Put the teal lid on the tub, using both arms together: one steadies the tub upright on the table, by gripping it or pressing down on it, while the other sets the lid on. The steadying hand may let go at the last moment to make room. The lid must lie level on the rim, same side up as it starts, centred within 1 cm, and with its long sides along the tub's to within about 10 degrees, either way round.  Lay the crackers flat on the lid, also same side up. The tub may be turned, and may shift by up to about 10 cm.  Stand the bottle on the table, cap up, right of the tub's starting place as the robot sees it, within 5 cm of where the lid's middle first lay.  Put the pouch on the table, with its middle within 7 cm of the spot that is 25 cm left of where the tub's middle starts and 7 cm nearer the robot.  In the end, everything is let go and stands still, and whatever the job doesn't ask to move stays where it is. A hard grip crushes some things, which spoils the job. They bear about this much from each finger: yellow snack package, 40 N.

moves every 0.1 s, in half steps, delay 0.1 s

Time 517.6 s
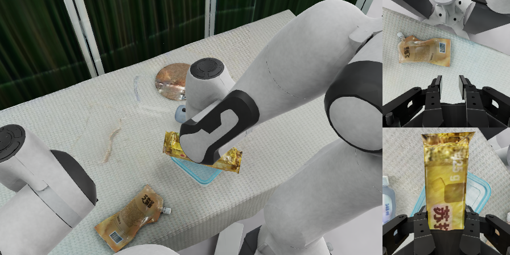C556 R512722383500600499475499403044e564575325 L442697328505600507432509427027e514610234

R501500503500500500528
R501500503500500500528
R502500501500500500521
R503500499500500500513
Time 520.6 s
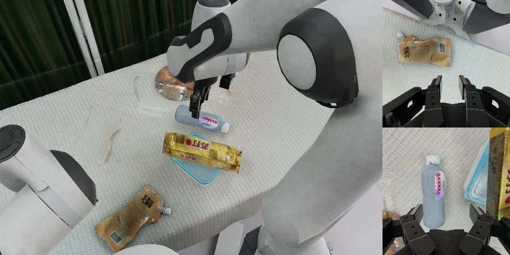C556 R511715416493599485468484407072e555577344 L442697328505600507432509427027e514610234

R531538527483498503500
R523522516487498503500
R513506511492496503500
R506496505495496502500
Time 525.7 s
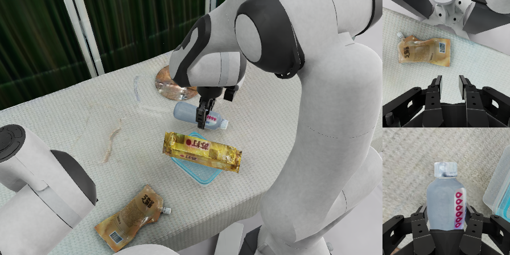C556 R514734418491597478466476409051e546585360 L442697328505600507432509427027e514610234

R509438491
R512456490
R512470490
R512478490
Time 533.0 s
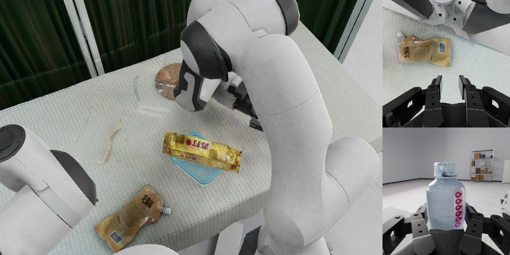C556 R574715404583499444444501417051e524612382 L442697328505600507432509427027e514610234

R494510495496502504490
R495508493496504504490
R495508493496504504490
R495508493496504504490
R495508493496504504490
R495508493496504504490
R496508494
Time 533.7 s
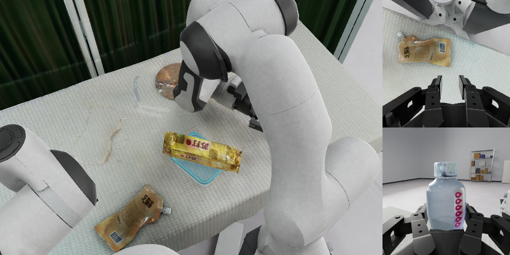C556 R574715404583500444444501417051e524612382 L442697328505600507432509427027e514610234

R499506497
R500504500
hold
hold
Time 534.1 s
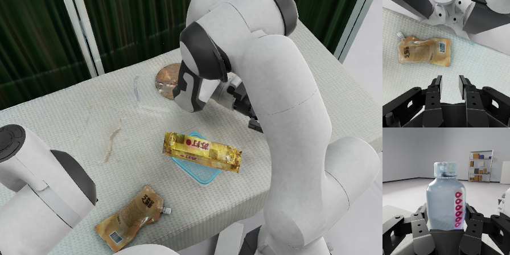C556 R573716403582500443443499418051e524613382 L442697328505600507432509427027e514610234

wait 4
R501502498500500500534
R501502498500500500534
R500502500500500500534
R500502500500500500527
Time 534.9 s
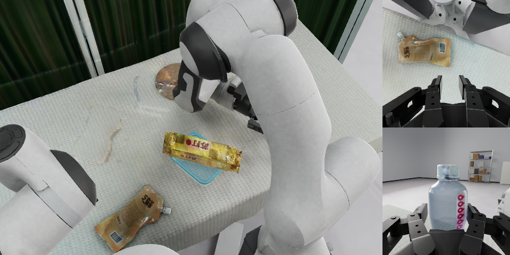C556 R573716403582500443443499418067e524613383 L442697328505600507432509427027e514610234

R500502500500500500518
R500502500500500500510
hold
hold
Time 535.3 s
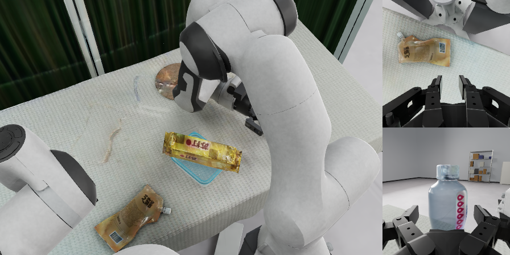C556 R573716403582500443443499418085e524613383 L442697328505600507432509427027e514610234

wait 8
R493498505
R483496512
R459492529
R439488541
R429486547
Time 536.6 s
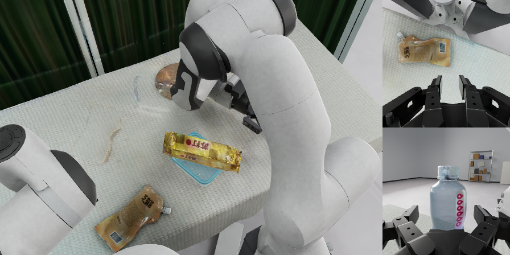C556 R570715405582500443443499418085e524614383 L442697328505600507432509427027e514610234

R427486548
R442490536
R455494527
R475498514
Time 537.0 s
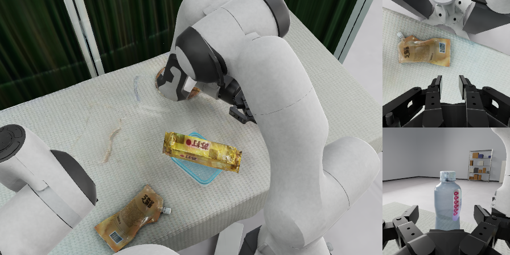C556 R560713412582501443443499418085e522617384 L442697328505600507432509427027e514610234

R486500506
R492500503
R496498500
R496496500
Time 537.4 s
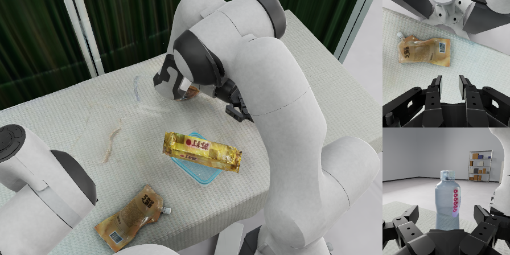C556 R559713413582500443443499418085e521618384 L442697328505600507432509427027e514610234

R496496500
R494496499
R496496500
R496496500
R496496500
R496496500
R496496500
R496496500
R496496500
hold
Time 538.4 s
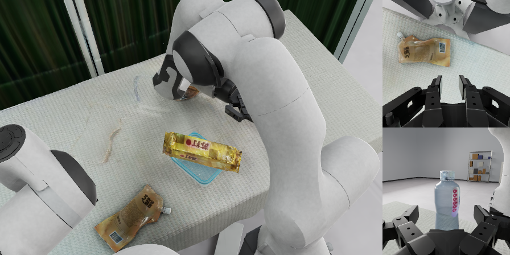C556 R559713413582500443443499418085e520618384 L442697328505600507432509427027e514610234

hold
hold
hold
hold
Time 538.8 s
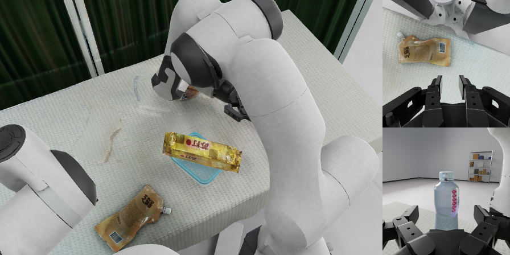C556 R558713413582500443443499418085e520618383 L442697328505600507432509427027e514610234

hold
hold
hold
hold
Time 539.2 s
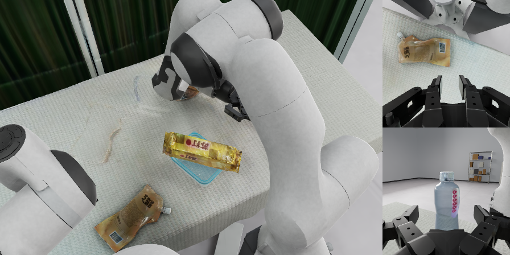C556 R559713413582499443443499418085e520619383 L442697328505600507432509427027e514610234

hold
hold
hold
hold
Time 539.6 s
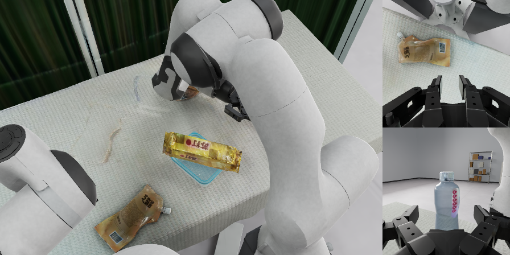C556 R559713413582499443443499418085e520619383 L442697328505600507432509427027e514610234

hold
hold
hold
hold
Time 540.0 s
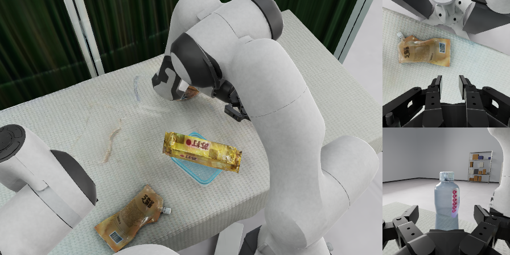C556 R559713413582499443443499418085e520619383 L442697328505600507432509427027e514610234

done
